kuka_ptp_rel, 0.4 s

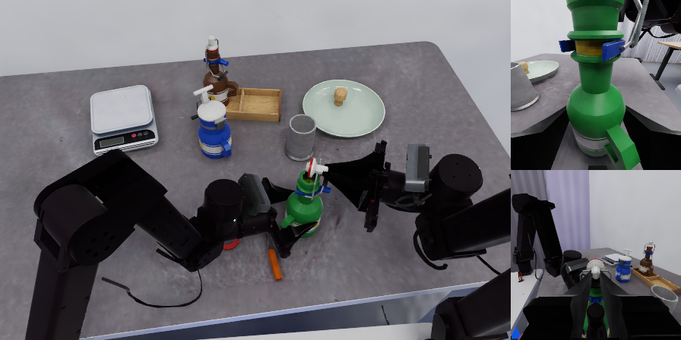R joints 0 85 13 82 -68 8, 264 -147 190, 37 93 6, 93 -37 1, 14. L joints -48 123 48 61 26 9, 276 -116 56, 25 -94 -22, -97 -26 -1, 70. Camera -117 14 717, 60 -6 -80, -10 -100 0

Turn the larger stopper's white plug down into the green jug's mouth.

R: PTP_REL {A1 0.19, A2 -6.37, A3 1.80, A4 -14.81, A5 0.10, A6 -6.00}
R: GRIP(6.7)
L: PTP_REL {A1 -0.02, A2 -0.13, A3 0.01, A4 -0.18, A5 -0.07, A6 0.08}
L: GRIP(28.8)
